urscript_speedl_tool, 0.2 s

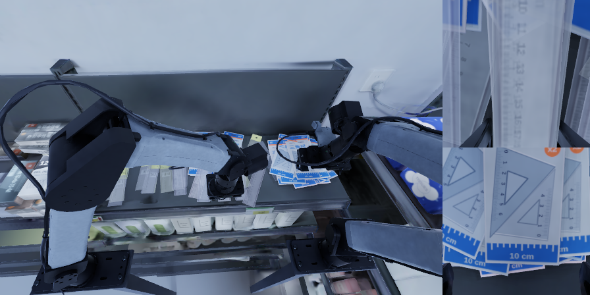R 306 491 346, -2 95 32, 100 0 6, 94. L 20 557 281, -4 98 19, 99 1 12, 45. Camera 573, 2 77 64, 100 -3 0

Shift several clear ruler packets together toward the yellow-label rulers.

speedl(in_tool([0.000, 0.000, 0.000, 0.00, 0.00, 0.00]), a=5) # right
rq_move(10) # right
speedl(in_tool([-0.003, 0.008, 0.001, -0.03, 0.02, 0.01]), a=5) # left
rq_move(165) # left
